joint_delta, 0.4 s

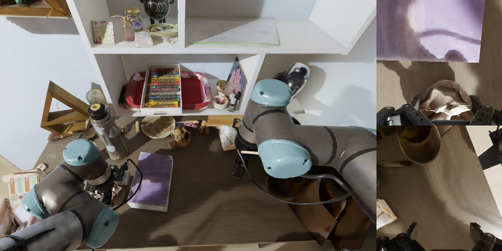R joints 85 -107 123 -106 -90 -72, 363 -201 201, 0 0 -100, -92 38 0, 87. L joints 58 -97 144 -137 -90 -116, 342 250 33, 0 0 -100, -100 9 0, 83. Camera 77 -8 742, 65 -5 -76, -5 -100 2

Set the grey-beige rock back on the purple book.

R500500500500500500501 L501481488531500501460
